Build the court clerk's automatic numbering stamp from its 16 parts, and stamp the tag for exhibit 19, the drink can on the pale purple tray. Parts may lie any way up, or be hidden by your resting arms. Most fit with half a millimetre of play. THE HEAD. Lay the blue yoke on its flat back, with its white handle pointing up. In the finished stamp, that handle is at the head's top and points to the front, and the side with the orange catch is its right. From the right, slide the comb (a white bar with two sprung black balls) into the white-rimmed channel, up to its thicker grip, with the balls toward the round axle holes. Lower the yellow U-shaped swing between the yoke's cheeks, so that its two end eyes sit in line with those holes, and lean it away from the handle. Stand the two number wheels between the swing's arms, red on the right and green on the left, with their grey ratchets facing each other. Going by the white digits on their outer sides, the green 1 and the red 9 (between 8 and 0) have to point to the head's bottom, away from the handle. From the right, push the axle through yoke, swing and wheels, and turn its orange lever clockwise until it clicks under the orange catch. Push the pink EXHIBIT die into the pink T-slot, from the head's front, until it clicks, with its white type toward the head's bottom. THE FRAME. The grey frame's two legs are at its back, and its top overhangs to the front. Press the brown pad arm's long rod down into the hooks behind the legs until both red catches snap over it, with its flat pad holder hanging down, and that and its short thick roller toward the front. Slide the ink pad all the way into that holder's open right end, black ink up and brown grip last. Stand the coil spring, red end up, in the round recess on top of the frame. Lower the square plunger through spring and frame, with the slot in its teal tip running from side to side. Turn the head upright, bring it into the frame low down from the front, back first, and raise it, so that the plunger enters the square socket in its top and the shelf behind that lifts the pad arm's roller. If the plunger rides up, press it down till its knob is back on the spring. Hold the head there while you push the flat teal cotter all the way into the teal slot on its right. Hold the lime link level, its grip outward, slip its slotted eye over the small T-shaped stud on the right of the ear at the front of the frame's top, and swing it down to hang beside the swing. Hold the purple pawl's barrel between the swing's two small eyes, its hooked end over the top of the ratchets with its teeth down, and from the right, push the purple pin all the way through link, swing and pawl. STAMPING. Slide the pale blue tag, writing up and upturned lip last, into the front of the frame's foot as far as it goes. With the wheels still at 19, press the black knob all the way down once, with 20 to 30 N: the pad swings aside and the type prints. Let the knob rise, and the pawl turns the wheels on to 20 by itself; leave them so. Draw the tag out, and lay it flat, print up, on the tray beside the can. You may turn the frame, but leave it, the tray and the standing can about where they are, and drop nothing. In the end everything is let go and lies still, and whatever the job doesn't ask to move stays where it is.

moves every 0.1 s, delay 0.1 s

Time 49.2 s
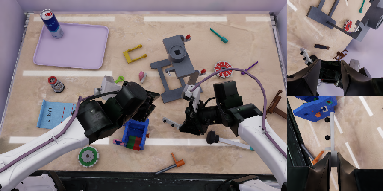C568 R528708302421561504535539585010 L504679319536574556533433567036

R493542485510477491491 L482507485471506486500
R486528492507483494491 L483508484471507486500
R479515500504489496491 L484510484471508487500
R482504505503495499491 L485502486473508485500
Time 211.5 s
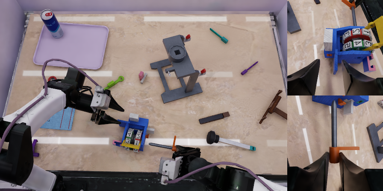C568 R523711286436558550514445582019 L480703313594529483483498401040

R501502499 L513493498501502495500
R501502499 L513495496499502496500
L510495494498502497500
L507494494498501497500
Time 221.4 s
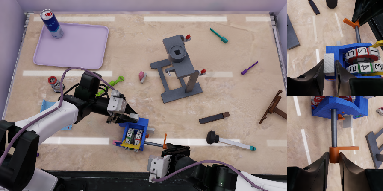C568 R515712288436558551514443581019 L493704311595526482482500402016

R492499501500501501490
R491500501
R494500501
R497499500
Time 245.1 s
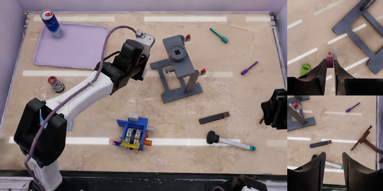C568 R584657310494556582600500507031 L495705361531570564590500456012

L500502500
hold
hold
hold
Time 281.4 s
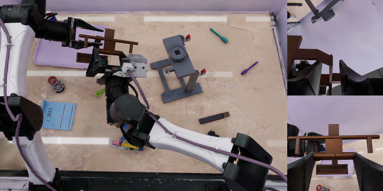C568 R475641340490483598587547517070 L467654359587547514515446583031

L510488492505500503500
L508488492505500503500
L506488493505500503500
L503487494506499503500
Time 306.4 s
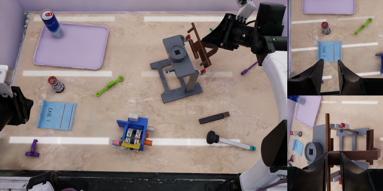C568 R548671370437549560574562528020 L417658311505557582600501493025

R494500498499498502490
R496498498
R498497498
R499497499
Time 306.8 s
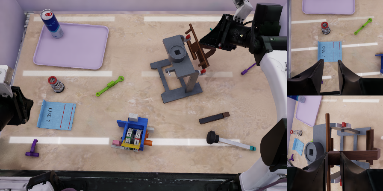C568 R546671369436549559573563528020 L417658311505557582600500493025

R499497499
R500498499
hold
hold
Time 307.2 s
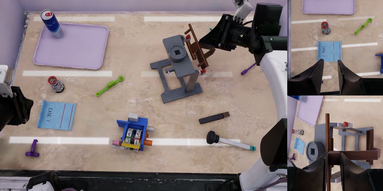C568 R546671369434548558572563528020 L417658311505557582600500493025

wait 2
R501499502502501500490
R501499503504501500490
R500502503503501500490
R501506501
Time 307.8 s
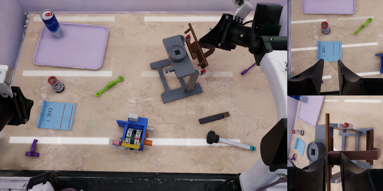C568 R546671370434547559572563529020 L417658311505557582600500493025

R501509500
R501510499500501499490
R501510499
R501507500
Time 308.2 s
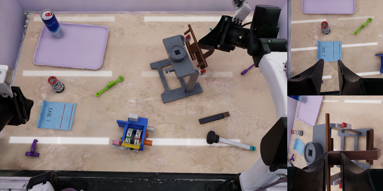C568 R546673370434547559572563529020 L417658311505557582600500493025

R501506500
R501503500
R501503500
R501504500
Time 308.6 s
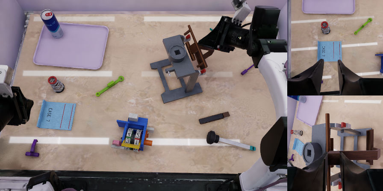C568 R546674370434547559572563529020 L417658311505557582600500493025

R501503499
hold
hold
R501497501
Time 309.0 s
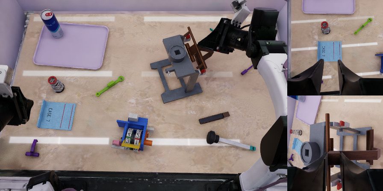C568 R546675370434548559572564529020 L417658311505557582600500493025

R501496500
R500497500
R500497499
R500497499
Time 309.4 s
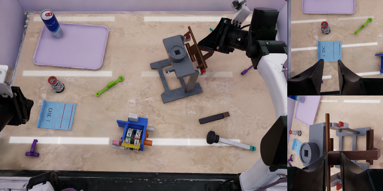C568 R546676370435548559572563528020 L417658311505557582600500493025

R499496499
R499496499
R499497499
hold
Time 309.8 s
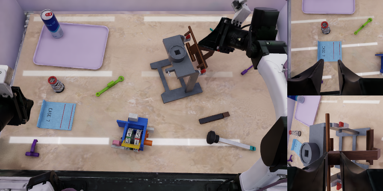C568 R546675370435548560573563529020 L417658311505557582600500493025

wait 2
R502502499499500502490
R504504498500500504490
R505505495500499504490
R505504492500499503490
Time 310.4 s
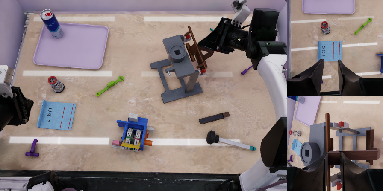C568 R546676369435548560572563528020 L417658311505557582600500493025

R503499495501499503490
R504496497501499502490
R498500497494498503490
R492504497487498504490
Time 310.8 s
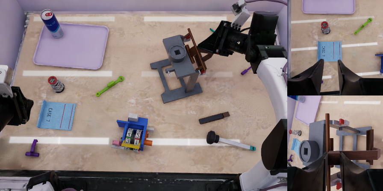C568 R546676368435546560572563529020 L417658311505557582600500493025

R495508498488498504490
R500515499489499503490
R500524499489498508490
R500525500489498514490
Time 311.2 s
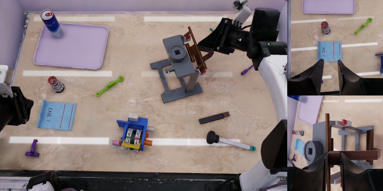C568 R545674368435548559571565526020 L417658311505557582600500493025

R500527501488497519490
R499528501488497521490
R498529500488496521490
R497528499488495521490
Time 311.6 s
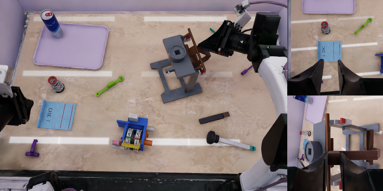C568 R546679369429541557561576521020 L417658311505557582600500493025

R498526499490495519490
R500525500492496516490
R503524501494497512490
R504524501495497509490
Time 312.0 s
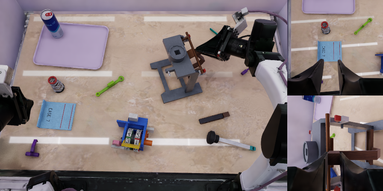C568 R545683369423534553550585518020 L417658311505557582600500493025

R504521501496497506490
R504521500495498505490
R504522499495498504490
R504525499494499504490
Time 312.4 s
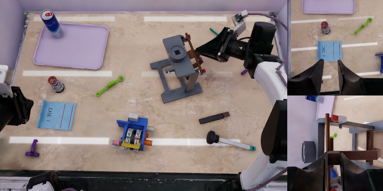C568 R545685369421531553547586519020 L417658311505557582600500493025

R504526499493499503490
R502524499494499502490
R500522500494499501490
R500522500494499501490
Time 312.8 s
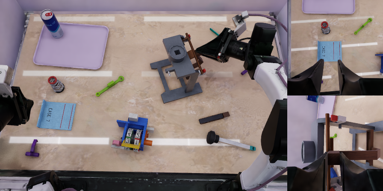C568 R545685369421530553546587519020 L417658311505557582600500493025

R501522500494500501490
R502522500494500501490
R502522500494500501490
R502522500494500501490
R502522500494500501490
R502521500494500500490
R501520500495500500490
R502516499497500499490
R502512499498500498490
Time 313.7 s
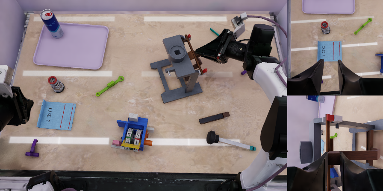C568 R545687369420529552544588518020 L417658311505557582600500493025

R502512499497501498490
R502511499497501498490
R502511499497501498490
R502511499497501498490
R501510499497501498490
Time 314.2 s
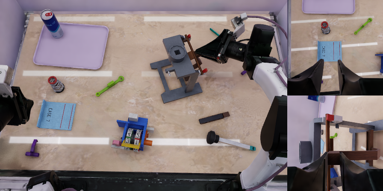C568 R545688369419530551544588519020 L417658311505557582600500493025

R501508499496501499490
R501503499
hold
hold
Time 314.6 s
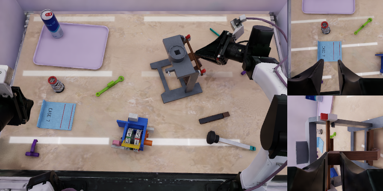C568 R545689369420531551544588515020 L417658311505557582600500493025

R500500499
R500499500500500500490
R500500500500500500516
R500500500500500500516
R500500500500500500515
R500493500
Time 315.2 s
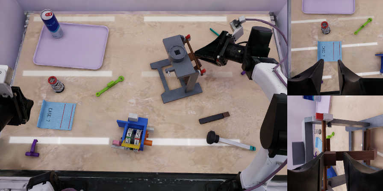C568 R545692369420533551545588514036 L417658311505557582600500493025

R500492500
R500492500
R500492500
R504492493501499501500
R508491487500498502500
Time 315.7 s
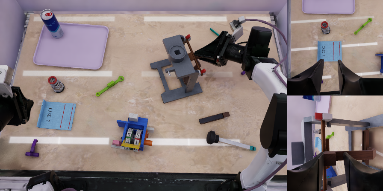C568 R545692369420533551545588514036 L417658311505557582600500493025

R507491487500497502500
R510489485500497502500
R512487486
R513486487
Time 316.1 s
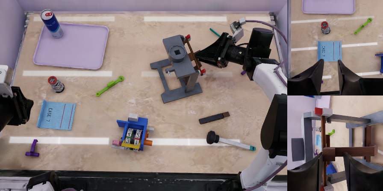C568 R546692366419533548544589514036 L417658311505557582600500493025

R514485490
R515484494503501500500
R515484496504502500500
R515481498505502500500
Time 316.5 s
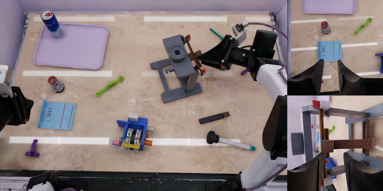C568 R550693364419534548544589510036 L417658311505557582600500493025

R512476500507501500500
R508473501508500500500
R505472501509500500500
R503471502509499500500
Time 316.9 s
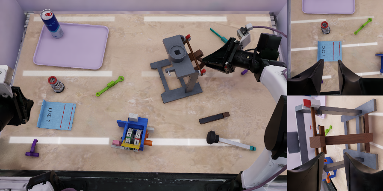C568 R552694363420536548544589507036 L417658311505557582600500493025

R502470502510499500500
R502471502509499500500
R502471503510499500500
R501473503509499500500
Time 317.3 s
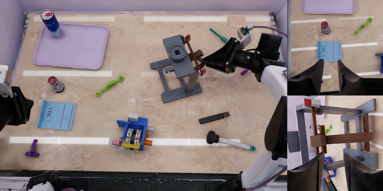C568 R553692363420535549545589509036 L417658311505557582600500493025

R501479503507499501500
R500487504505499501500
R500494504503499501500
R499497502
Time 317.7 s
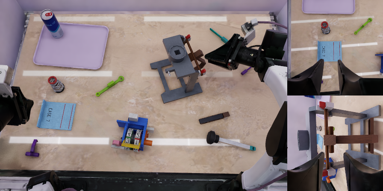C568 R553687363421533551545588514036 L417658311505557582600500493025

hold
hold
hold
hold
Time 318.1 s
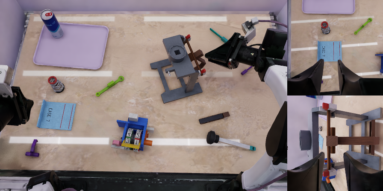C568 R553686364420532551545588516036 L417658311505557582600500493025

R500502500
R500502500
R500502500
R500502500
R500502500
R500502500
R503501496500501497500 L514503502500503500500
R507500491500503494500 L529506504500505500500
R510499488501504491500 L539509505500506500500
R512498485502505488500 L538512506499504500500
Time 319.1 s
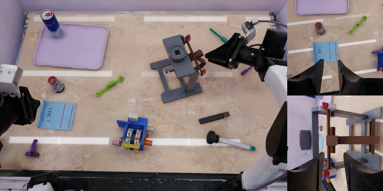C568 R554686363421533551546588515036 L427660311515559580598500482025

R513498482502505487500 L532512507499501500500
R513504481501505487500 L530513510499500500500
R511510483499504489500 L521511510499498500500
R513510478498505487500 L523510510500499500506
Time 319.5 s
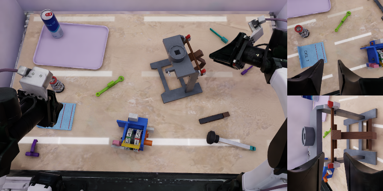C568 R556681360426537556554582518036 L440663311523560576596500471025

R515506472499505484500 L527509510501500500506
R518501466501506481500 L535512509500504500505
R516500471501505484500 L527508507
R517502471501505484500 L526507508501501499500
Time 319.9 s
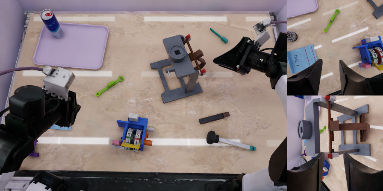C568 R560677353433543561565574518036 L451667312529563572593500462030

R517508471499505483500 L529508508502502499500
R519510467498506482500 L538510507501506499500
R516509471498505484500 L531509507501505500500
R517506471499505484500 L531504510502504499500
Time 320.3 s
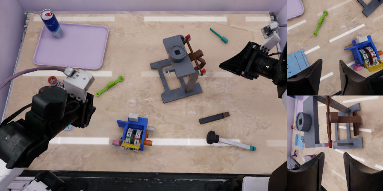C568 R564674347442549565574565518036 L462670312535564568589499454030

R519507470499505483500 L534499511504505498500
R521508467499506482500 L541496511504507497500
R518509471498505484500 L534493510504505497500
R519506467499505482500 L531492509504504496506
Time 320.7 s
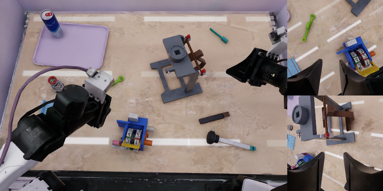C568 R568670340451552570583554517036 L473674312541566563584500445030

R522505464499506479500 L530490509505505495506
R522507466498506481500 L527488508505504495500
R521503468499506482500 L531491508504506496500
R520503473499505483500 L535493507504508496500
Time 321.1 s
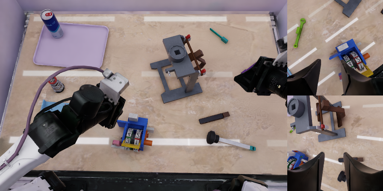C568 R572665331462555575590540516036 L480676313545566560580500440036

R519504477498505484500 L543496507504511496500
R518502480499505485500 L548500506504512496500
R517498482500505486500 L550501507504513496500
R515499487500504489500 L539495508505510496500
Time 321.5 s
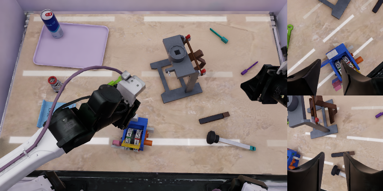C568 R575663326471557577595529514036 L492682312551568553573498432036

R517498482500504487500 L539495509505509496500
R518499477500505485500 L541496509505509496500
R520498470500505483500 L548500508505511496500
R517499475500504485500 L538499507505509496500
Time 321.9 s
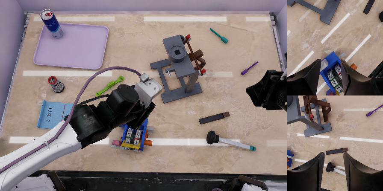C568 R578660320479557579597520512036 L502686313555568548567498426036

R517499476500504485500 L538500507505510496506
R517500477500504486500 L540498508505510496506
R518497475501505485500 L548502508505512496505
R516498479501505487500 L539501507504510497500
